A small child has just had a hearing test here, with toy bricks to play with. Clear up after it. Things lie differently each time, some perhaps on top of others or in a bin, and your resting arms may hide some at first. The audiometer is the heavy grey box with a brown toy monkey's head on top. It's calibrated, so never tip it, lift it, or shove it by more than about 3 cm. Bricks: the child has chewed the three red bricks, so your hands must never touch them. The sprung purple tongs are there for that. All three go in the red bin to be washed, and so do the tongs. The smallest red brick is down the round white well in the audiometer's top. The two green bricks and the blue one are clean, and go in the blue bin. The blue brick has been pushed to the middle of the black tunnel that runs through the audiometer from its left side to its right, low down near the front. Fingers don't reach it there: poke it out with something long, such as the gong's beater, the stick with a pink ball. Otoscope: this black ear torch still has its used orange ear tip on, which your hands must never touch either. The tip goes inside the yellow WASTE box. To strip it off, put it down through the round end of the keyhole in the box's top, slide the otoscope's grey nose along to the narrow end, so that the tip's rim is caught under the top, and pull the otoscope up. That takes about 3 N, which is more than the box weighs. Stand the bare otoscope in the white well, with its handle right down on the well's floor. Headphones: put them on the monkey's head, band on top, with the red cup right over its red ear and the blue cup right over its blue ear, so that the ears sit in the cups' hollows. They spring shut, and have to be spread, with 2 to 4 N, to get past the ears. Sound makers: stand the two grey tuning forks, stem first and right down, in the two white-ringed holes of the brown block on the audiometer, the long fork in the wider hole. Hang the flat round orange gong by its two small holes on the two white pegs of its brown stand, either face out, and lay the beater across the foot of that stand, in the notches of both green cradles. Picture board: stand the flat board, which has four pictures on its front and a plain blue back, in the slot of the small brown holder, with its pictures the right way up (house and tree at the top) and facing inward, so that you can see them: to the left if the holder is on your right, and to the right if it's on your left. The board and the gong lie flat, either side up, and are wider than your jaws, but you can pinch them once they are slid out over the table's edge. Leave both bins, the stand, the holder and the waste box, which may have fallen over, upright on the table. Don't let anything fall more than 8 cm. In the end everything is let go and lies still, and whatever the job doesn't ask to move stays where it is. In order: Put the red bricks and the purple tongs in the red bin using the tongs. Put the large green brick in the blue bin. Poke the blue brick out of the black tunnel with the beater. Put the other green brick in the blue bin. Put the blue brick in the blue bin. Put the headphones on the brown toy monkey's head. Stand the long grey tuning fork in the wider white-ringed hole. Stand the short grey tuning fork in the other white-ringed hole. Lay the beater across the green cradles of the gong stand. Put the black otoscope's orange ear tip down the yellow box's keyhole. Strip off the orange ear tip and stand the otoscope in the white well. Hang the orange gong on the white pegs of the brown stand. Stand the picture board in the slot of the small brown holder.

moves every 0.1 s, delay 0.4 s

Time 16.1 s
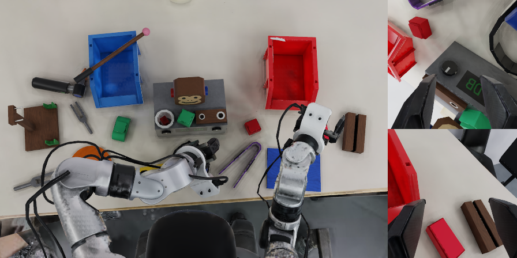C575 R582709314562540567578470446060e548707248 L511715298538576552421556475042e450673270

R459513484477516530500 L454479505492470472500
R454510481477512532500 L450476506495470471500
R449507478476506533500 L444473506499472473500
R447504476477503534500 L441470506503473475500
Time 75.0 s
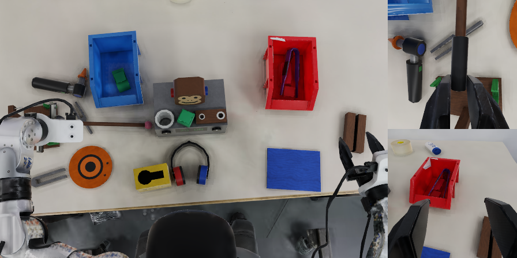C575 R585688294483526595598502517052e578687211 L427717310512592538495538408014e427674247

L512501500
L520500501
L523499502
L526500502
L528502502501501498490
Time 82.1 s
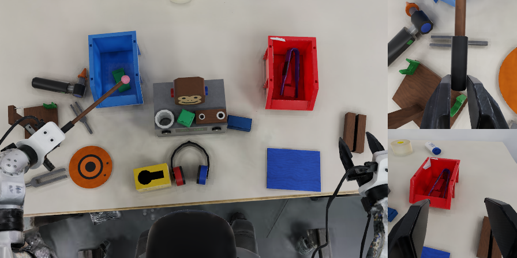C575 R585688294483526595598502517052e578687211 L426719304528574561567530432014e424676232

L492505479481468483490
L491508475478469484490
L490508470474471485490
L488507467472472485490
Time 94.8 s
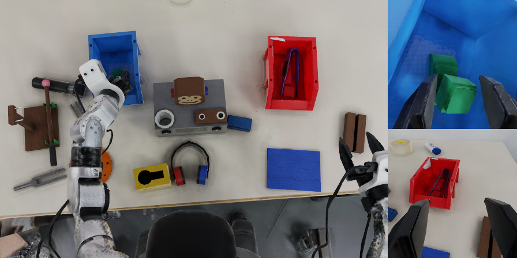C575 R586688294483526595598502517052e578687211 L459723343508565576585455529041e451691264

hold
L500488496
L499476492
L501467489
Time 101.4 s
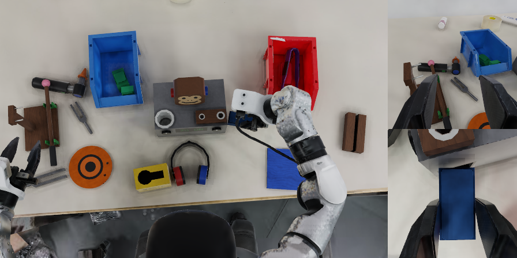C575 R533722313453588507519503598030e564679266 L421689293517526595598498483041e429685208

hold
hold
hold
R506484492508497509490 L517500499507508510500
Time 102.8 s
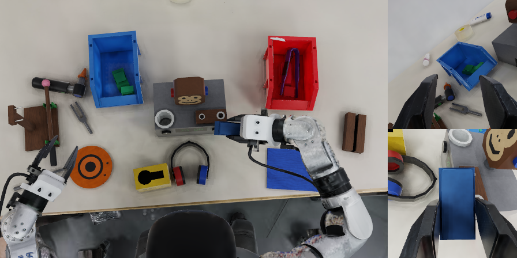C575 R521704303417552520507474596030e576684251 L442688292541511591573556460041e433692207

L549504495520518533500
L549504496520518532500
L548505496520517532500e501508522
L547505496521516532500e501508524
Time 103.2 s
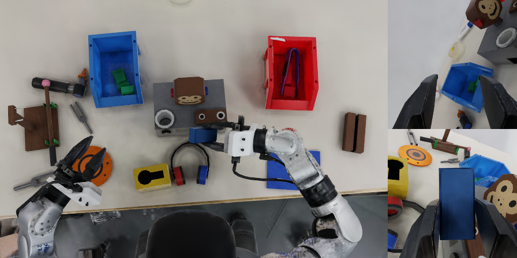C575 R509697299407531521508461592030e574690249 L458689292556510582535587465041e434695211

L546505495521516532500
L546506494521515533500
L545505494521515532500
L544505493522515531500
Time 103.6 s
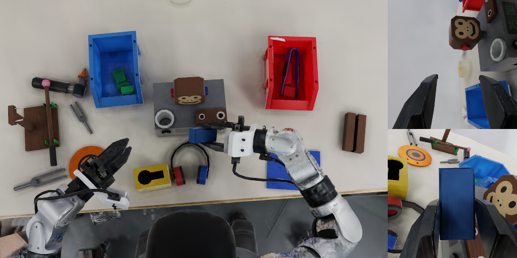C575 R509697299407531521508460592030e574690249 L473689292566516573491599487041e433697218

L543505493523514531500
L529506493514510520500
L515505495506505509500
L506505496
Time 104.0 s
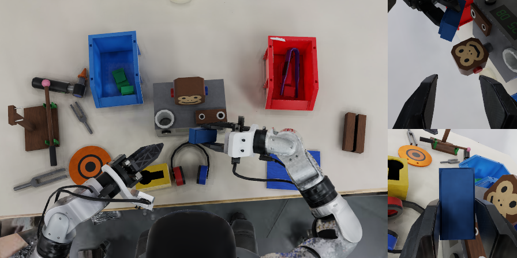C575 R509698298407531521508460592030e574690249 L488689291570525567453586518041e433698228

L505501497
L505500497
L505500496
L504499497
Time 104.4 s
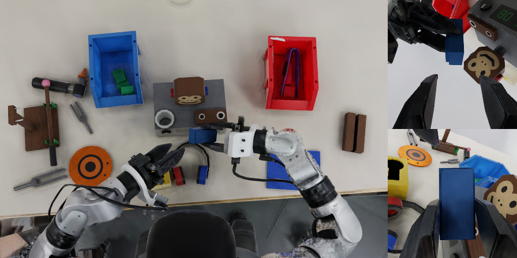C575 R509698298407531521508461592030e574690249 L495690291570530565437569536041e434697236

L503499498
L502499499
hold
hold
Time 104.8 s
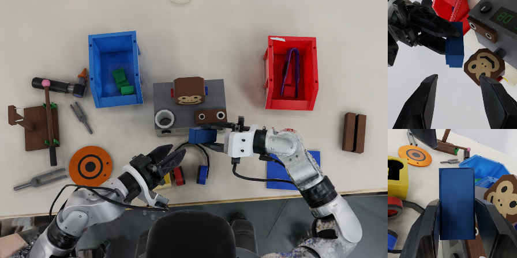C575 R509698298407531521508461592030e574690249 L496691290570531564437569536041e434697235

hold
hold
L507503506499499500500
L514506511498498500500
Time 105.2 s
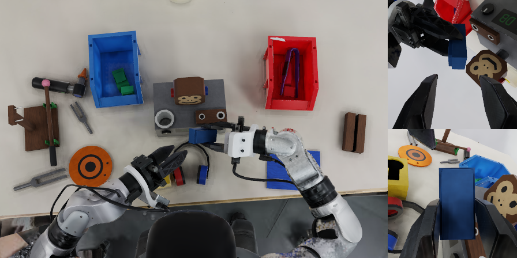C575 R509698298407531521508461592030e574690249 L497691290571530563438569537041e434698236

L516509515497498501500
L512512514496498501500
L507511510497498502500
L506508509
L506505508
L506505508
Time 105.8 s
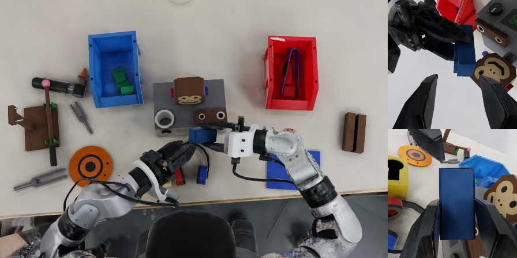C575 R509698298407531521508461592030e574690249 L502691293571530563439570536041e438700241

L503504506
L503504506
L503503506
L505503507
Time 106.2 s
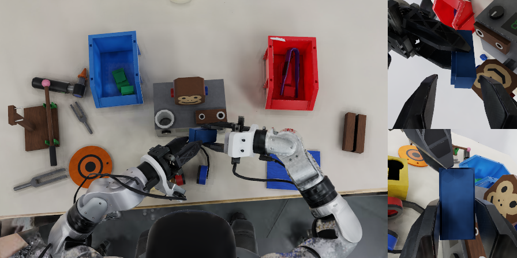C575 R509698298407531521508461592030e574690249 L504693295570532563438571534041e440701244

L504502506
L502501504
L500501502
L500500501500500500468
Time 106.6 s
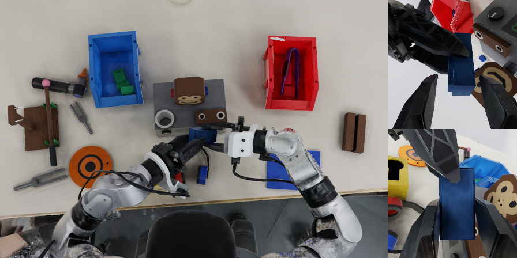C575 R509698298407531521508461592030e574690249 L506695297570533564437570533041e442702245

L500499501500500500468
L500500501500500500481
L500500501500500500488
L500500501500499500488
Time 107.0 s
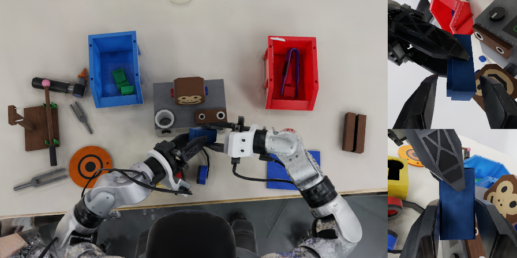C575 R509698298407531521508461592030e574690249 L507695298570533564437570533034e443702246

L500499501500499500488
hold
hold
hold
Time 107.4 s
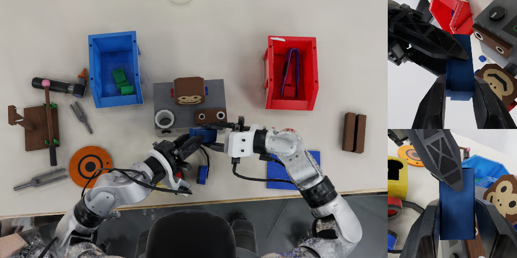C575 R509698299407531521508460591030e574690249 L507695298570533564437570533022e443702246

hold
R500500500500499500520
R500500500500500500520
R500500500500500500514
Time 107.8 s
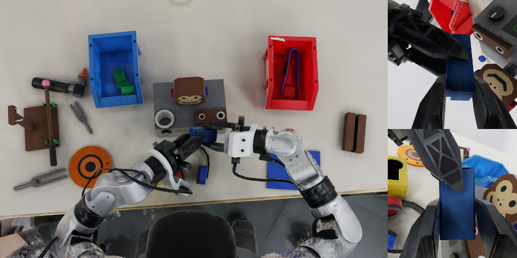C575 R509698299407531522508460591030e574690249 L507695298569533564436570533022e443702246

hold
hold
hold
hold
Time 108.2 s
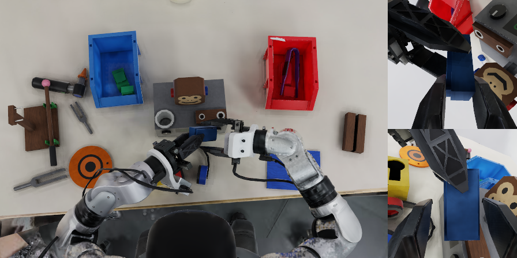C575 R508697298407530521507460591048e574690249 L507695298569533565437571532022e443702246

R509498499
R515496497
R518493496
R511492498
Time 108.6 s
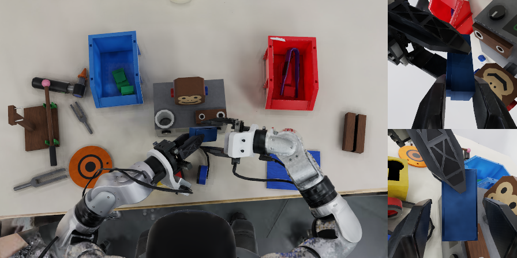C575 R509697298407530521508460591048e574690249 L507695298569533564437570532022e443702246

R510493499
R510494499
R511495499
R509495499
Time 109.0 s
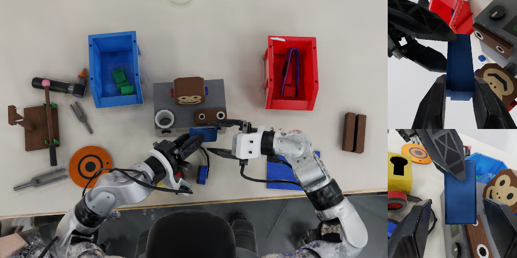C575 R513697297407531521508461592048e576688247 L507695298569533564437570532022e443702246

R509495499
R509495499
R509496499
R507497500
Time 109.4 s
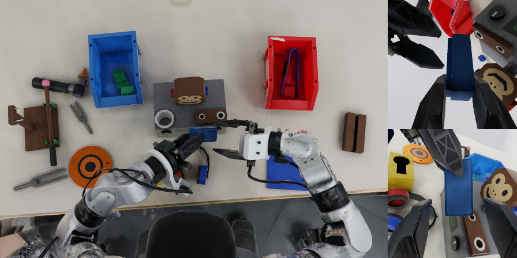C575 R516696297407531521507461592048e577687245 L507695298569533564437570532022e443702246

R504498501
R502498501
R502498501
R502498501
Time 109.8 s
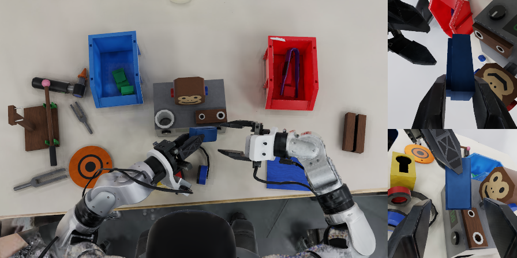C575 R518695296407531521507461592048e578687244 L507695298569533564437570532022e443702246

R502498501
hold
hold
hold
hold
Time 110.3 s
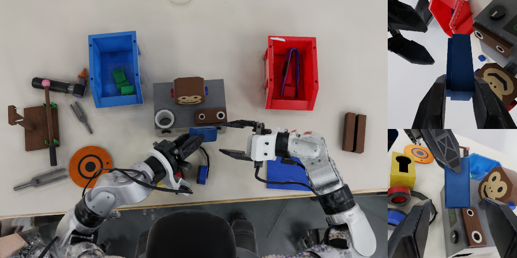C575 R519694296407530521508461592048e578686243 L507695298569533564437570532022e443702246

hold
R526499501502511500500 L487502504492494488490
R552497502505523499500 L474504509484488476490
R568491502508530497500 L464504513478484467490
R566481503512531497500 L462501516478482465490
R568479504512533496500 L462501516479481464490
R569479504512534495500 L463501517479480464490
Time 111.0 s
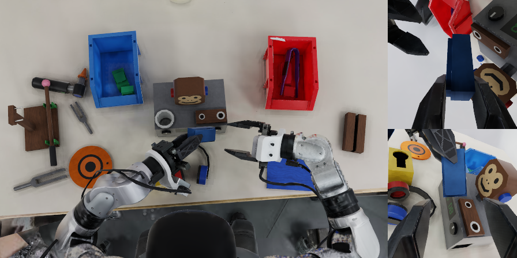C575 R525696296410532529515462591048e580685239 L504696298569532565440576526022e443703244

R571478503512535494500 L464503519479480464490
R574482501511536493500 L465504521479480465490
R576486499509537492500 L467506524479479465490
R576487497507537491500 L470508527479478465490
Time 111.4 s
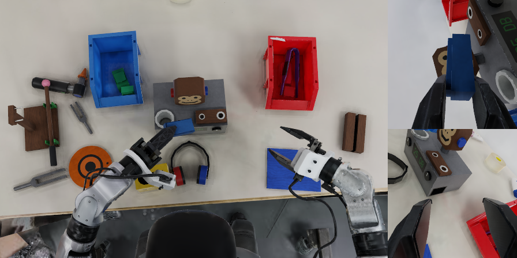C575 R551695295431533564547455575048e584678221 L492698303565522573474596493022e443707233

R549492497504524494500 L473509530479478466490
R523497498502511496500 L474510532479478467490
R507500499500503498500 L475511533478477468490
R504502498 L476513533477476469490
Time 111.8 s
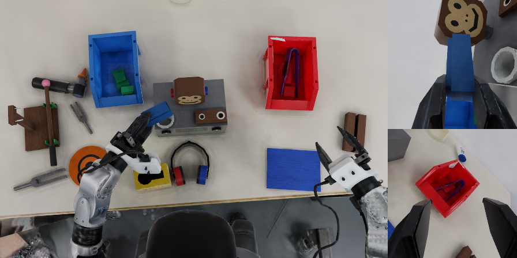C575 R576690295467528590570443543048e581678210 L480699310552516584521593470022e448710231

R503502498 L478514533476474471490
R503503498 L478515532476473474490
R502502499 L479516529475471476490
L479516526475470478490
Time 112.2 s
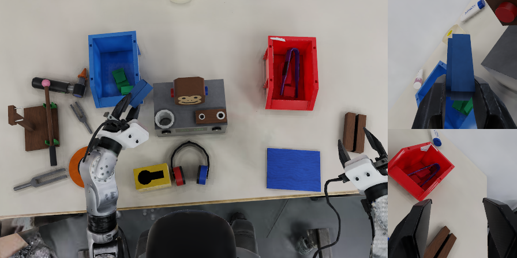C575 R585688295482526595573439531048e581678207 L470701322533518593565567464022e458712239

L481516522474469480490
L483515518474468482490
L484516512471468484490
L485513508471469485490
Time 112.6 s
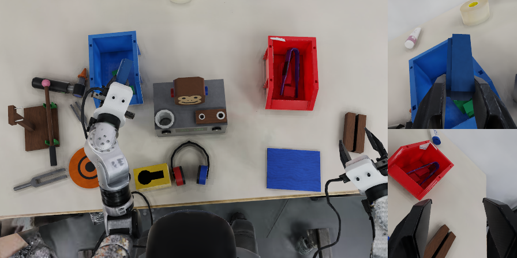C575 R585688295483526595574439530048e581678207 L462703334509535593592532479022e466706254

L493512502480482491490
L502511499489494497490
L502504499497500502490
L503494503
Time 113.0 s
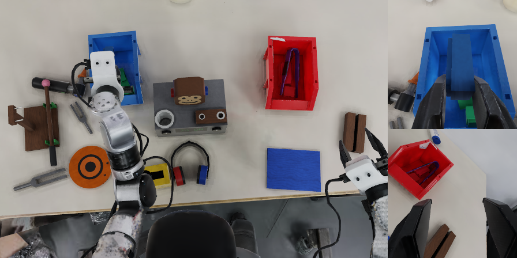C575 R585688295483526595573439530048e581678207 L455705341485561578599506514022e473691269

L504490504502502503490
L504490504502502502490
L503491504502502502490
L503493503
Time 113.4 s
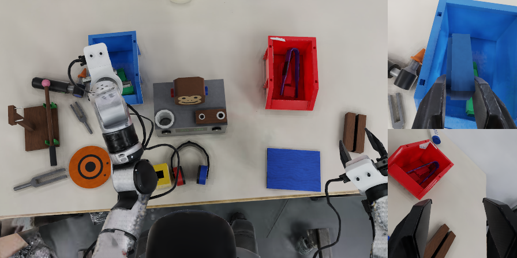C575 R585688295483526595573439530048e581678207 L453710340481574565596502526022e474682273

L502496502
L500498501
hold
hold
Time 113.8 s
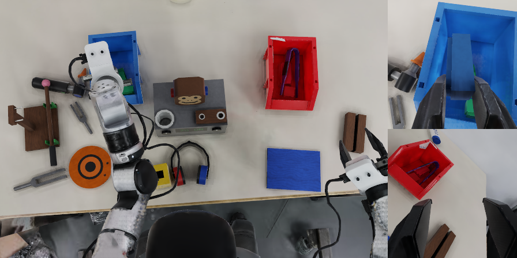C575 R585688295483526595573439530048e581678207 L453708341480573566597503525022e474682273

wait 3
L499510503
L498519506
L497527507
L497530506
L498530507
